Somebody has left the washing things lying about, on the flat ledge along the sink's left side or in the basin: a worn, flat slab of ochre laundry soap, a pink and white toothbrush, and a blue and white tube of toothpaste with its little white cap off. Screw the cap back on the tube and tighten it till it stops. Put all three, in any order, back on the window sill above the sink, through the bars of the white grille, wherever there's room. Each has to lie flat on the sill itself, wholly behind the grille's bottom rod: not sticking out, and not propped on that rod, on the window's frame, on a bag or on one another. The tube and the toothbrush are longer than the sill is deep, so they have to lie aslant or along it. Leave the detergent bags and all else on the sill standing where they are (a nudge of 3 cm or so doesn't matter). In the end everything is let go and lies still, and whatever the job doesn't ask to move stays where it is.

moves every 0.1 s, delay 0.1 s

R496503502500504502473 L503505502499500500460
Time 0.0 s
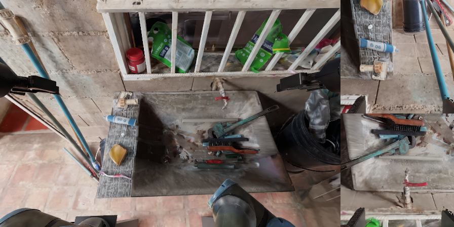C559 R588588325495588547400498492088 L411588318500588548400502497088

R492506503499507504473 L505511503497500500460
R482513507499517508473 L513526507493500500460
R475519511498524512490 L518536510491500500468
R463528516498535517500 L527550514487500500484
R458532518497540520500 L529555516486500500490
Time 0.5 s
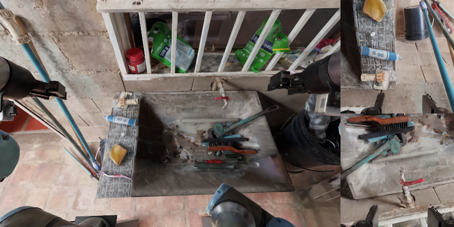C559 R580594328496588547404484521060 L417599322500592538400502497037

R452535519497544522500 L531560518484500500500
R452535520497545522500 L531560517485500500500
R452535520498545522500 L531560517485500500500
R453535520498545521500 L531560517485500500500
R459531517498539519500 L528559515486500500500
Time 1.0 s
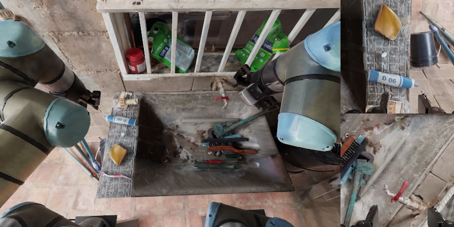C559 R560608336497589545444461573060 L430624329500599517400501496037

R465527515498533516500 L526558513488500500500
R477518510499522511500 L520556508491500500500
R484512506499515507500 L515556505493500500500
R493505502500506503500 L508555500496500500500
R497503501 L504554498
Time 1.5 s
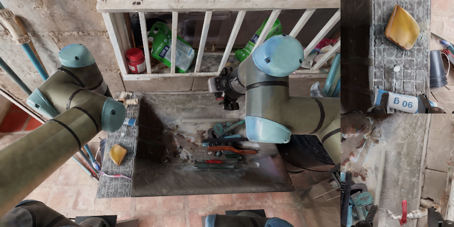C559 R547618341498590544487456589060 L440652334500600501400500496037

L501548496
L501543496
L501529497
L500520498
L500508499
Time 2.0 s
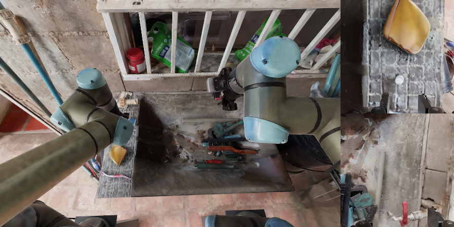C559 R547618341498590544487456589060 L440669333500600501400500496037

L500505499
hold
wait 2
L500505499
L500509499
L501520498
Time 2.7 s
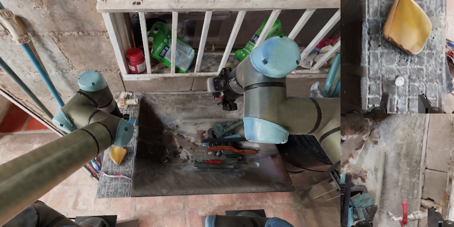C559 R547618341498590544487456589060 L440671332500600501400500496037

L501528497499500500500
L502535496
L501535496
L501530498
L500524499
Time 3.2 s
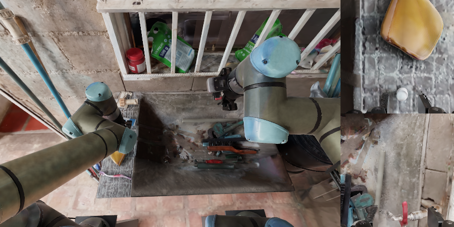C559 R547618341498590544487456589060 L441684331500600500400500496037

L500515500
L500510499
L500504500
hold
hold
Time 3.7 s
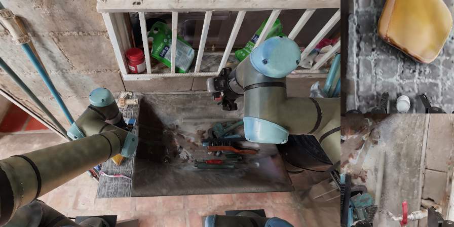C559 R547618341498590544487456589060 L441690331500600500400500496037

hold
R495501501499501500500 L500500500500499500464
R489503502 L500500500500499500464
R473509504497503501500 L500500500500500500466
R461513506495503501500 L500500500500500500483
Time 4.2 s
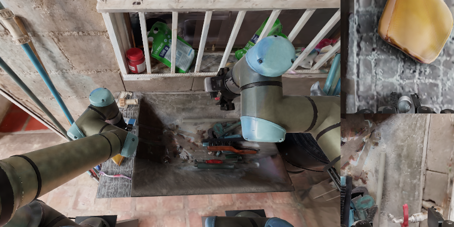C559 R543619341498590543489457590060 L441690331500600500400500496017

R446517508493504502500 L500500500500500500484
R440519509493505501500 L500500500500500500484
R436522509493505502500 L500495500500500500484
R436522509493505501500 L500491500
R436522509493505502500 L500477501
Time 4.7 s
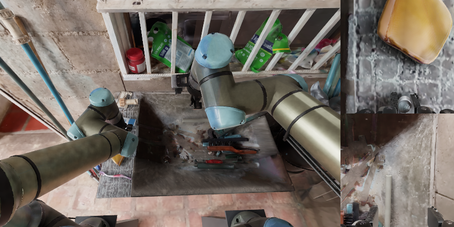C559 R519627344499594534495466594060 L441689331500600499400500496017

R435521509493506501500 L501468501
R435522509493506501500 L499459497500500496490
R435522509493505501500 L496458492500500493490
R435523509493505501500 L490462482501500485490
R436523509492505501500 L487467474501500480490
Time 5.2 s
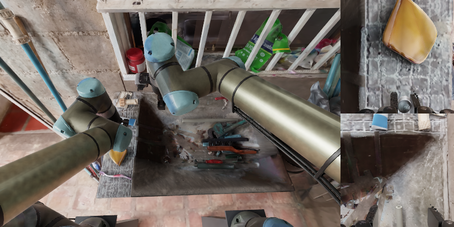C559 R490637348499597524504476597060 L440674329506600499400506496017

R436525509492506501500 L482474465501500473490
R437526509493506501500 L481475462501500471490
R437528508493506500500 L479477460501499469490
R438529508493505500500 L480477460501499469490
R439532508492505500500 L482480465501500473490
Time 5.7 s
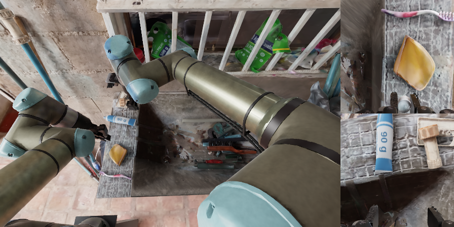C559 R458650352500599511514489598060 L431661311552586501414552496017

R440534508493505500500 L485482469502500477490
R441535508493505500500 L490487479501500485490
R441536508494505500500 L493491486501500489490
R447533507496503500500 L497496494500500495490
R453530506497502500500 L498498498
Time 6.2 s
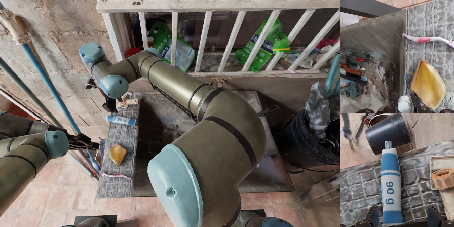C559 R434664356500600502521498598060 L427656302570571502429571497017

R468521503
R478514502
R490506500
R495503500
hold
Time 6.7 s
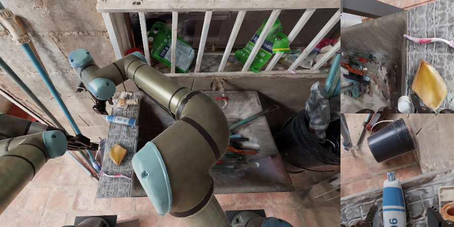C559 R423671357500600500522500598060 L427655302571570503430571497017

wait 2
R498509496500497500500
R498518493500495500500
R498530491500494500500
R498536491500495499500
R498536495500496499500
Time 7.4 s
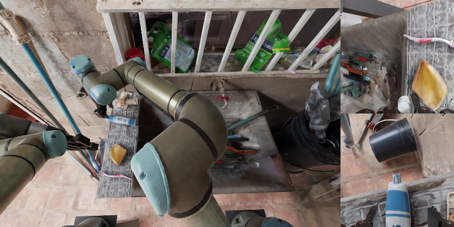C559 R422678355500600500517500599060 L427655302571570503430571497017

R499531498
R501523500
R501518500
R501512500
R501509500
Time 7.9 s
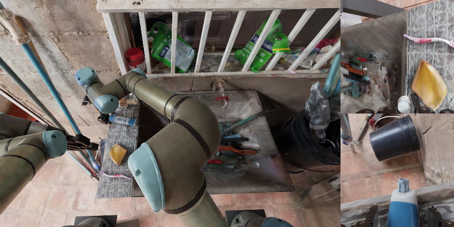C559 R421690354501600500514500599060 L427655302571570503430571497017

R501505500
R501503500
hold
hold
hold
R500500501500500500460
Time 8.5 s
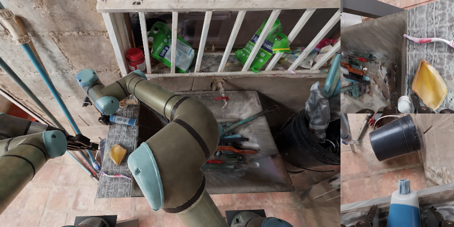C559 R422691353501600500514500599060 L426655302571570503430571497017

R500500500500500500460
R500500500500500500460
R500500500500500500460
R500500500500500500465
R500500500500500500465
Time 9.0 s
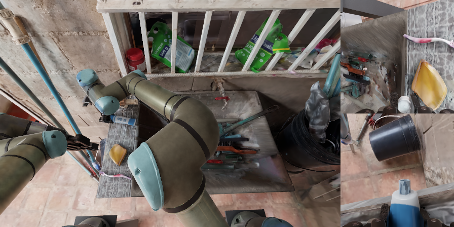C559 R422691354501600500514500599036 L426655302571570503430571497017

R501496500500500500465
R502491500
R503478500
R504466501
R510458500501500502490
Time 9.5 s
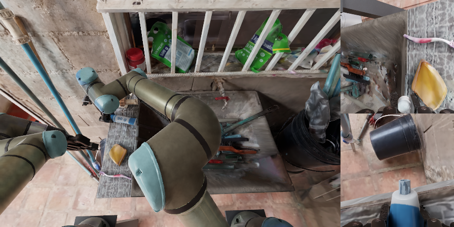C559 R423686353501600500514500599036 L426655302571570503430571497017

R516456499
R531463494500499506490
R542471491500498508490
R557481488500498511490 L506499502
R562485487501498512490 L513498503
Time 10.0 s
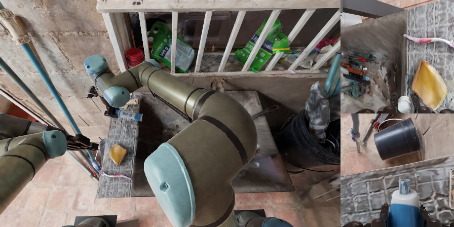C559 R438671350492600500512501599036 L427655302571570503430571497017

R567489485500497513490 L531494507
R567489485501497513490 L545492509
R568489485501497513490 L561488512
R568489486501497513490 L568487513
R567489486501497513490 L573486514
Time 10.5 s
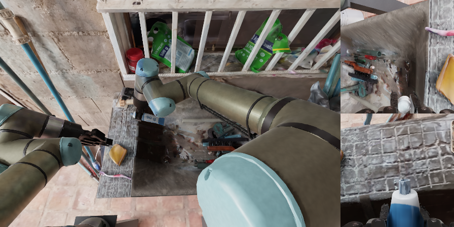C559 R469667344472596499507503600036 L448651307571570503430571497017

R567489486501497512490 L573487514
R567489485502498513490 L572487514
R567489485502497513490 L572487514
R567489485502498513490 L572486516
R568489485501497512490 L573486516
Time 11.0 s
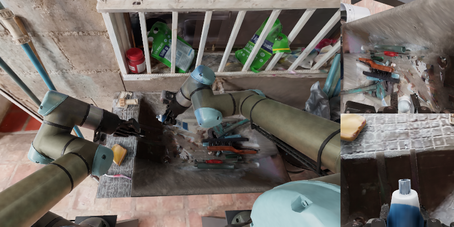C559 R500663337454589498502503600036 L480644314571570503430571497017

R568490485501498512490 L572486516
R568490485502497513490 L573487515
R567490485502498513490 L572487515
R568490485502498513490 L572488515
R560491487502498511490 L565493514
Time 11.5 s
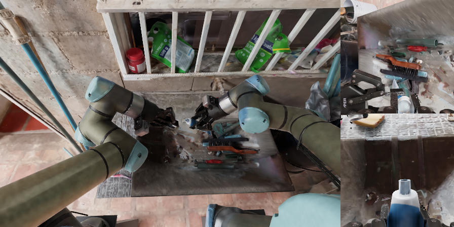C559 R531659331437578497498502600036 L513638322571570503430571497017

R553492489502498510490 L560500513
R535494493502499506490 L547509510
R525495496501500504490 L540514509
R510498498 L525514506
R505499499 L518510504
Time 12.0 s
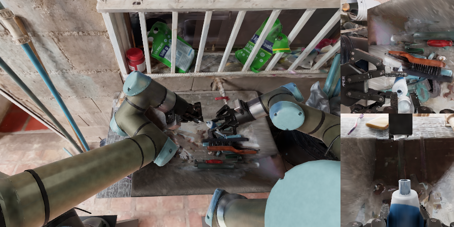C559 R547657327429571498497500600036 L534641327571570503430571497017

L507505501
L504502500
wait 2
L503503500
L505505499501499501490
L510509499
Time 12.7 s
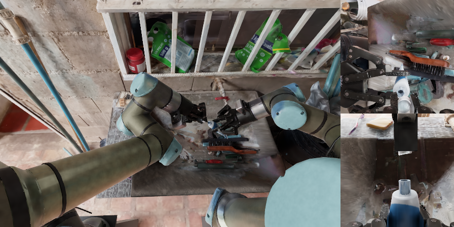C559 R547657327429571498497500600036 L536642327571570503430571497017

L512511499502498501490
L510511499
L507508500
L503505499
L502503499
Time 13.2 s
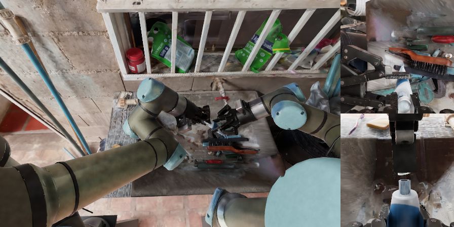C559 R547657327429571498497500600036 L540646327570571506429571497017

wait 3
L501500501
L502501502
L503502502503502500490
L504504501505505500490
L504504500516516501490
